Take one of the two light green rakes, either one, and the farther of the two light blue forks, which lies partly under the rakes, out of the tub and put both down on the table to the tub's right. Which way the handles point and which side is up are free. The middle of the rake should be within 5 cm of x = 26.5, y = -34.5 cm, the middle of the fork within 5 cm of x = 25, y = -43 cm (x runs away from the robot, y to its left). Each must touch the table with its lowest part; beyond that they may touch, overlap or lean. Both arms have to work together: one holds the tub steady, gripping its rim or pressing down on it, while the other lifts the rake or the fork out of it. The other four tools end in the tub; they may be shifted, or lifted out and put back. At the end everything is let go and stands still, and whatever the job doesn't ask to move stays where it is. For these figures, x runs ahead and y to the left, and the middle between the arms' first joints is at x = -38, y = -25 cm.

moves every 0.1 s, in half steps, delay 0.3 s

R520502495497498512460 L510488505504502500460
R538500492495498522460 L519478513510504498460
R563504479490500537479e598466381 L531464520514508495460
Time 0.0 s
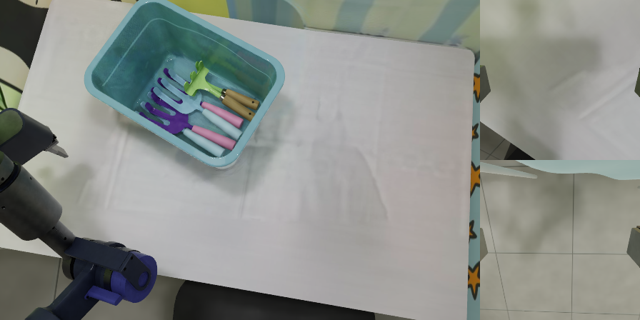C576 R635652254496600494507506600090e680640223 L399666284499600502579500561090e432655241

R579508468485498551500e601460351 L541454526518510495475
R571514434477508553500 L550446530522512497492
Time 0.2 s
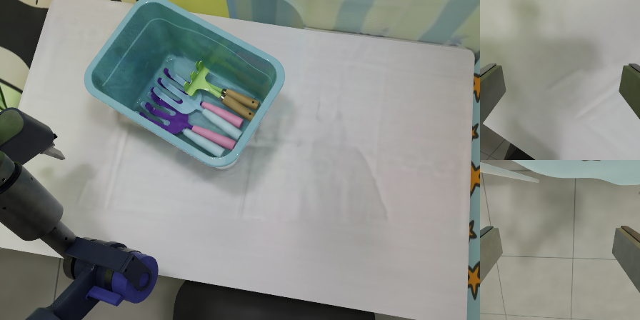C576 R638652253490599492505508600062e685639218 L401665285499600504580498560062e433655242

R551522403467516556500 L556440531524514497500
R514528385462520548500 L556440533522516497500
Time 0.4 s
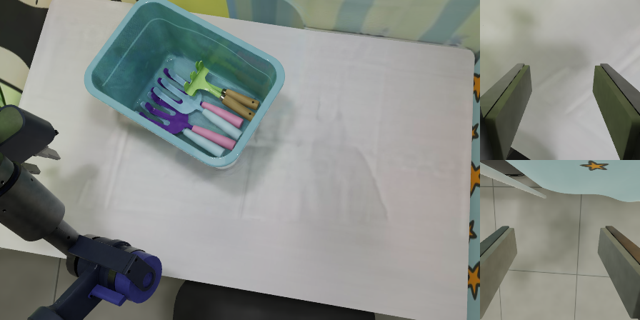C576 R642653252479597490502511599052e692637209 L403662286501600507581495559038e434653242

R484532377460524538500 L554444533522516497500
R464532376462524532500 L554448533520518499500
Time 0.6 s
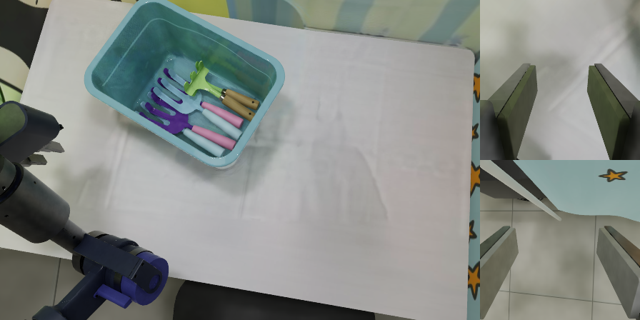C576 R652654243454587480501523597050e698636190 L410654290503598517583488554031e439650244

R454532378463526526500e455530368 L554450533518520501500
R442530381465524524500e449520362 L554456533518522503500
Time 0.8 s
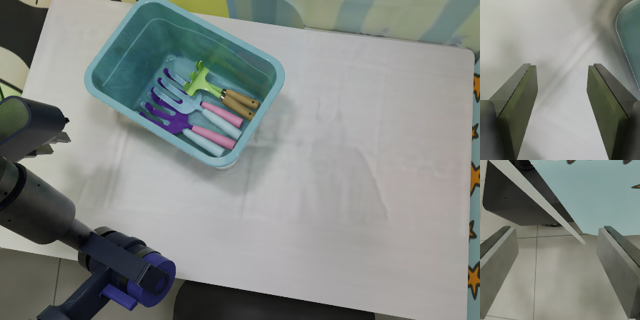C576 R652657230439575473504537593050e696641177 L416648293505597525586483548030e443647245

R434530383465524522500 L554462533516522505500
R424530388467526522500 L552468533512526507500e498494506
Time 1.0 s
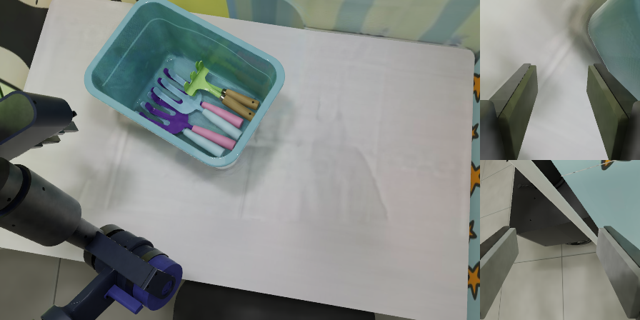C576 R649660220431566470506547588050e692645168 L421644296507595530588480543030e445645246

R418528390469528522500 L550472534511530511500e487498511
R409528398473528519500 L546480532509532514500
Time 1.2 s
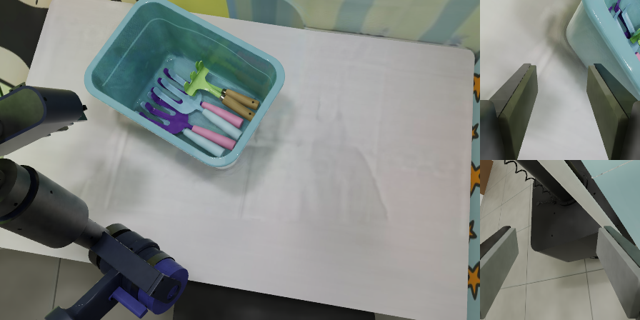C576 R641664204421553468510562578050e685648149 L428638300509592537592478532030e448643246

R401528405475526517500 L546484532507534516500
R392526415481528517500 L544486530507540518500
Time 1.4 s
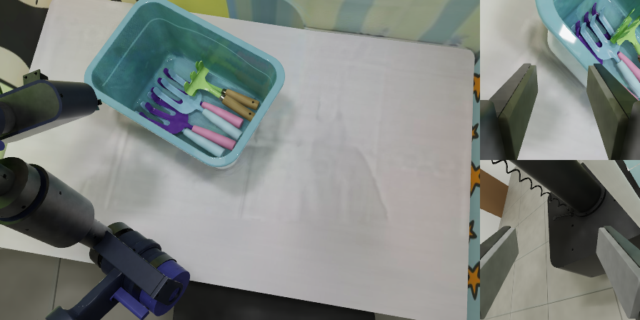C576 R635667195416545469511569571050e678649138 L433635303510591540595479524030e449642246

R380524426485528517500 L541490528507544520500e467500520
R369520446491528514500 L537494526505548522500e453502524
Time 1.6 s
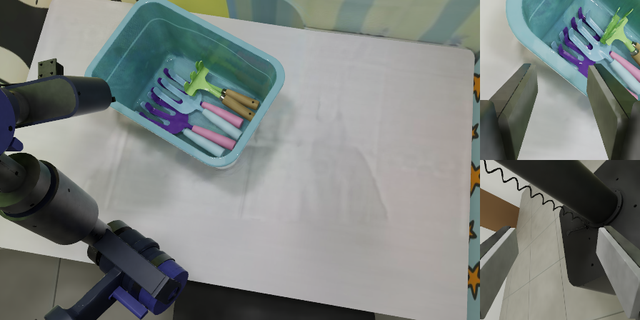C576 R623670181409534476513578561050e663648120 L439632307510590542599485508030e448641247

R362516465499528512500 L531498526505554526500
R359510493510526509500 L529498525507562530500
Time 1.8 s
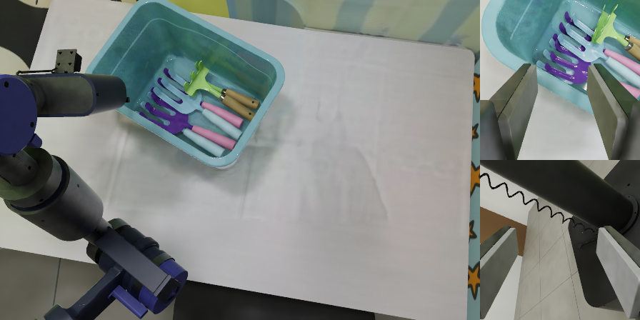C576 R611673173405527483514583554050e649645108 L444631310510590542599492492030e447641248

R359504521518526505500 L525498521510566532500
R368498547526522501500e398448471 L519500517510572534500
